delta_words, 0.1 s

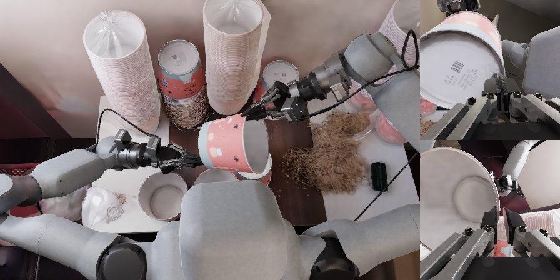R 74 809 381, -83 53 -16, -53 -70 47, 13. L -31 929 306, 93 -30 -21, -29 -23 -93, 2. Camera 1333, -1 93 37, 100 1 0

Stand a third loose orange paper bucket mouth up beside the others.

R left 1 down 3 near 2 tipaway 0 close 13 L right 0 tipaway 0 close 2
